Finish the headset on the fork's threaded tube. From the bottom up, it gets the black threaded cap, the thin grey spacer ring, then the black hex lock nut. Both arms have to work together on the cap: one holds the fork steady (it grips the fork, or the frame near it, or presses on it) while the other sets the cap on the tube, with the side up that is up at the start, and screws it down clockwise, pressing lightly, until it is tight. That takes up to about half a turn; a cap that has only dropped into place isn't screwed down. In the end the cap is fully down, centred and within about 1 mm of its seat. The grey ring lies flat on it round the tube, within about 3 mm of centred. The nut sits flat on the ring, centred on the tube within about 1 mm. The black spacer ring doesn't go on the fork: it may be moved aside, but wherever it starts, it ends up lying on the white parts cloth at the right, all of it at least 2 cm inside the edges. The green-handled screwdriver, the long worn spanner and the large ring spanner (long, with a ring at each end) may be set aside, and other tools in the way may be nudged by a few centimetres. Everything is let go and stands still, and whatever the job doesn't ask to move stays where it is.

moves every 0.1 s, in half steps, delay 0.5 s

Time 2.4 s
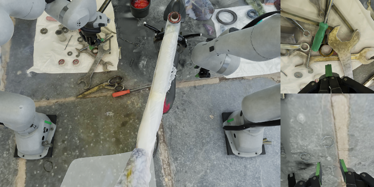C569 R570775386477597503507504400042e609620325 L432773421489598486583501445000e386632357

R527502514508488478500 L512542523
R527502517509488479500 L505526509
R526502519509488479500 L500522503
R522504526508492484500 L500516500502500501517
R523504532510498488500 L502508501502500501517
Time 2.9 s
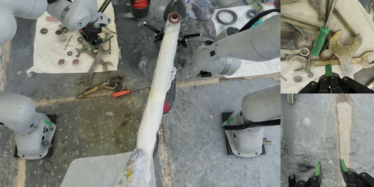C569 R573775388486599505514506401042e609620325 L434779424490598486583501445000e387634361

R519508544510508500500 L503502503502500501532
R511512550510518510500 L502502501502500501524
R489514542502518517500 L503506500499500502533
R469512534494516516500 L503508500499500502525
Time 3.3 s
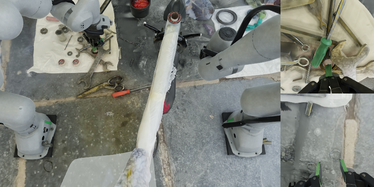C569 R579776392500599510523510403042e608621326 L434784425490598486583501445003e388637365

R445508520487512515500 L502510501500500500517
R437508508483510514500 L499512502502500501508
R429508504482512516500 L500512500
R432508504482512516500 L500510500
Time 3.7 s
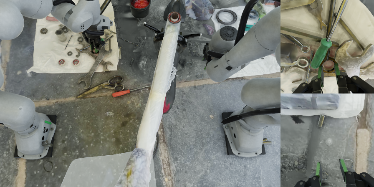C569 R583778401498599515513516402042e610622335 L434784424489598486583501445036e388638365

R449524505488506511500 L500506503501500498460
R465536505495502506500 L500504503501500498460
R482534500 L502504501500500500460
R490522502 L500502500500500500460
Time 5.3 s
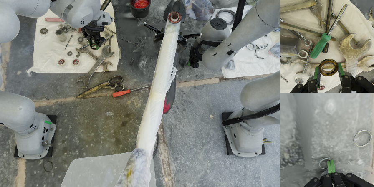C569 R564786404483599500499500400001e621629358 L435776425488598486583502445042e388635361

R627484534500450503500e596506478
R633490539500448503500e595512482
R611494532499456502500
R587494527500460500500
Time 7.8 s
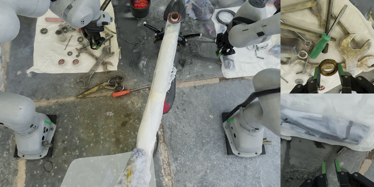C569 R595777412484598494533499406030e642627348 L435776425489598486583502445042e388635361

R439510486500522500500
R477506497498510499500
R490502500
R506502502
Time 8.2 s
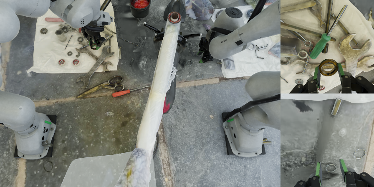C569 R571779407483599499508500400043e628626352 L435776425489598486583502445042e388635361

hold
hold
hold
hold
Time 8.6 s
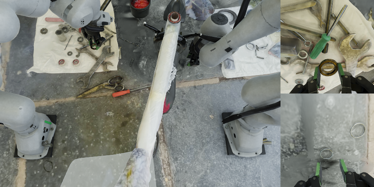C569 R563780405483599500499500400043e621627354 L435776425489598486583502445042e388635361

R499516504
R496532507500500497500
R494534508
R496524507
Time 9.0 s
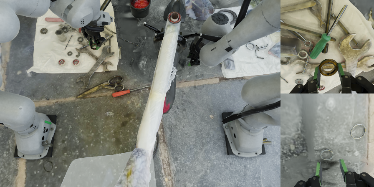C569 R563780405483599500499500400043e621628356 L435776425489598486583502445042e388635361

R503514505
R502514501
R497510500501500498460
R499504502501500498460
R498502499500500500461
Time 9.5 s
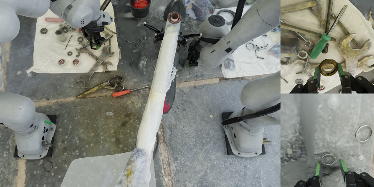C569 R562785406484599499499499400043e620630361 L435776425489598486583502445042e388635361

R501504498500502500468
R501504498500500500468
R503504497500500500468
R507484498
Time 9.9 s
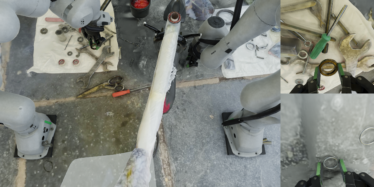C569 R562787406485599500499500400032e618631362 L435776425489598486583502445042e388635361

R508466499
R523450503
R532450503
R523472501
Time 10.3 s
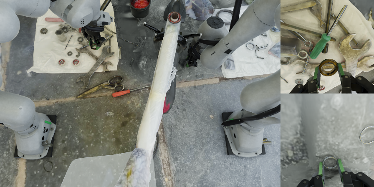C569 R562787406485599501498501400032e618630360 L435776425489598486583502445042e388635361

R510492498
R494502495
hold
hold
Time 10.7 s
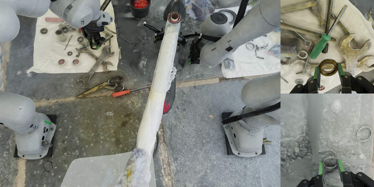C569 R566779408485599501498501400032e621627355 L435776425489598486583502445042e388635361

hold
R525494505 L507472495
R551488511 L512444492
R590480520500498500490 L525404476
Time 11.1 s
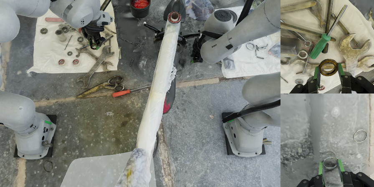C569 R567778407485599501498500400032e622625351 L435776425489598486583502445042e387634361

R603478520500496500490 L532388467501500498490
R619484522498480499490 L547388456507500495490
R630494524498464499490 L552396449509500492490
R635500528499458502490 L555402442509500492490
R616502525497458503490e560510505 L554400443508500494490
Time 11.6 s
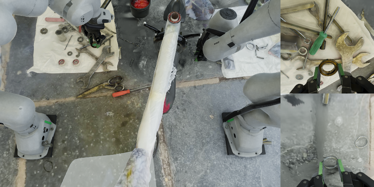C569 R576776410485599501498501400032e624624348 L438766424489599487583502445042e387630354

R612504524497460500490e545510506 L554396446508500494490
R614502529498460499490 L554398446508498494490
R606510525500462500490 L555398449509498492490
R600516523499464502490 L556398448509500492490
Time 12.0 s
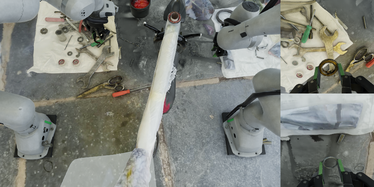C569 R602774415486599498520501402032e632624343 L449743414494600493583501444042e385623336

R557538513499480502490 L554398446508500494490
R519554508 L554398446509498495490
R494550501e518524541 L556396448508498494490
R503530503e504514527 L556396448509500492490
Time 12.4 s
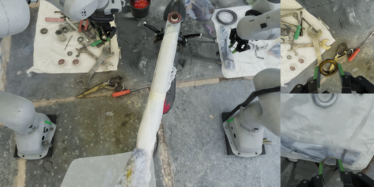C569 R625775421487599493547500412032e644627345 L461721403500600500583500445042e382620319

R506508505501500498514 L555398449508500494490
R499504502500500500514 L555398449508498494490
R500500500500500500514 L556398448508498494490
R500496500500500500508 L556396450511500493490
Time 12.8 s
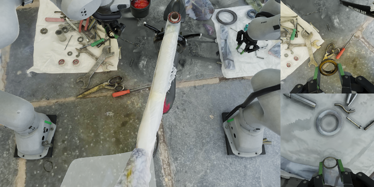C569 R632785422487599492555500416032e654632350 L473699392505600508583500445042e379620308

R500478500 L555396449511500493490
R500462500 L555396449509498495490
R487428494497498503512 L560402456509498495490
R469406490498496509512 L569410461509498495490
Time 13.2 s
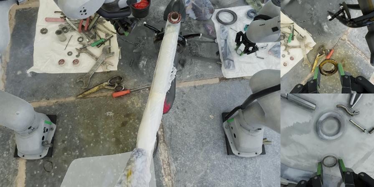C569 R633786422487599492555500416046e654633352 L485677380511598514583498445042e378621303

R434408482495494519510 L582444479
R446452481494496516500e446476468 L551478498
R423458483495494525500e476488475 L560494508
R407446481494492529500 L560490505
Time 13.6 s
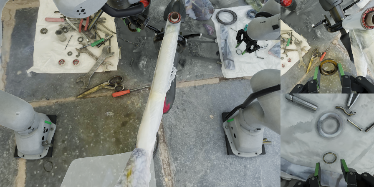C569 R632779423487599492555501416048e650630347 L497655369517596522583498444042e381621305

R380428476494492536500 L572488494
R386430479494492536500 L535500508
R391436475492492535500 L509498508
R388438476491490534500 L493492499
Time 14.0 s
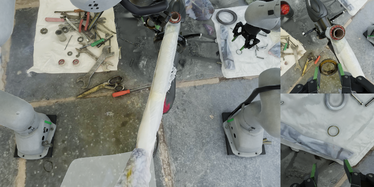C569 R621766420476596489558505419059e643624338 L509649367518595524583498445042e389622318

R383434482493492533500 L496496499
R386434481493492533500 L499502504
R388434478493492533500 L502500504
R393460477494492529500
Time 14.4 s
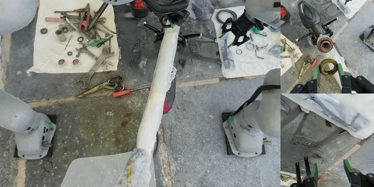C569 R597752415452586481560516422059e651626333 L519648367518595524583498445042e396624329

R398484476497494523500
R424518479498498512500
R447532482
R478524492
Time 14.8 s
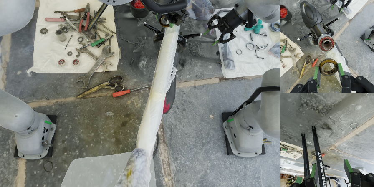C569 R572738411435571473560527425059e659630336 L518648367518595524584499445042e396624328

R493506499
R503496503
hold
hold
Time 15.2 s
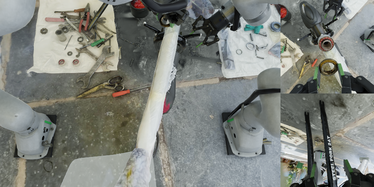C569 R556739406429564470559531426059e661633342 L519647366518595524584499445042e396624328

hold
hold
hold
hold
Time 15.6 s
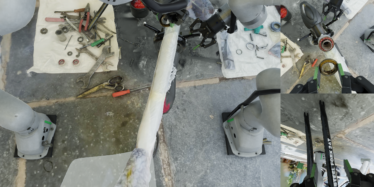C569 R555740406429564471559531425059e660633344 L519647366518595524584499445042e396624329

R482514493500500500488 L504506511
R466528485500500500488 L509510520
R451542481500502500490 L515514525
R451542483 L517512524
R460536488 L513508521498502499490
R466530491 L512508520
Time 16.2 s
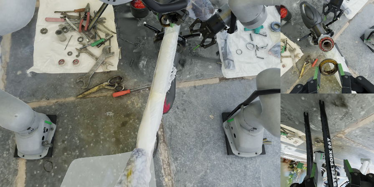C569 R554740405429563470559531426056e659633346 L519648367517595525584499445042e397624329

R481518495500500500460 L513510516
R491508498500500500460 L515512510
R499500502500500500460 L513508506
R500500503500500500466 L511506506
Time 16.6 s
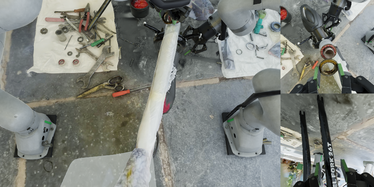C569 R545749401429564471559531425046e656635352 L521651372518596524583498445042e399626333

R499502502500500500475 L506504505
R499502502500500500475 L506504502
R499502502500500500475 L505504504
R499502502 L504504501
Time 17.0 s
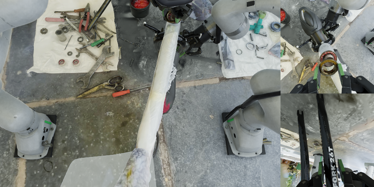C569 R543751400429564471559531425026e655636356 L524653375518596523583498445042e401627335

R499502502 L506502502
R499502502 L506500502
R499502502 L503500503499500504490
R499502502 L503502503497500510490
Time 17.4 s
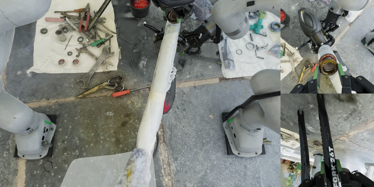C569 R543751400429564471559531425026e655636356 L525654375518596523583498445042e402628336

R499502502 L503504503493500515490
R499502502 L503504503492500519490
R499502502 L502504501493500515490
R499502502 L501498498497500510490
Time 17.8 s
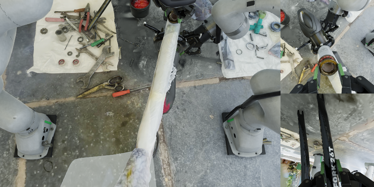C569 R543751400429564471559531425026e655636356 L526654375517596523583499445042e405630338

R499502502 L500500500
R499502502 L500502500
R499502502 L500504500
R499502502 L500506500
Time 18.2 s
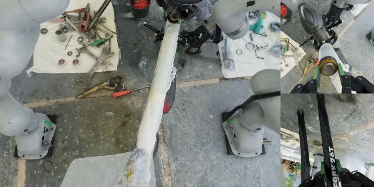C569 R543751400429564471559531425026e655636356 L526656376505598519583507445042e415637340

R499502502 L500506500
R499502502 L500506500
R499502502 L500506500
R499502502 L500506500
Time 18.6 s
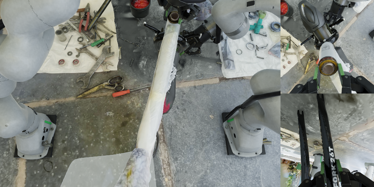C569 R543751400429564471559531425026e655636356 L526656376503598519583508445042e421640340

R499502502 L500506500
R499502502 L500506500
R499502502 L500506500
R499502502 L500506500
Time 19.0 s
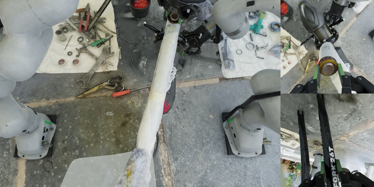C569 R543751400429564471559531425026e655636356 L526656376503598519583508445042e420640340

R499502502 L500506500499516502490
R499502502 L500504500499530504490
R499502502 L499502502500550510490
R499502502 L499500502501566514490
R499502502 L499500502501570514490
R499502502 L499498502503570513490
R499502502 L500498500501570511490
R499502502 L500500500503570513490
R499502502 L502500501503570513490
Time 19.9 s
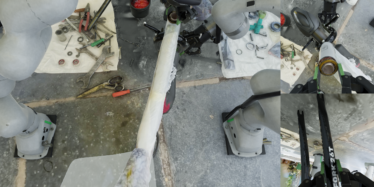C569 R543751400429564471559531425026e655636356 L526656376503598518557513419042e420640340

R499502502 L502500501503570513490
R499502502 L502502501500570513490
R499502502 L502500501500570513490
R499502502 L500500500501568511490
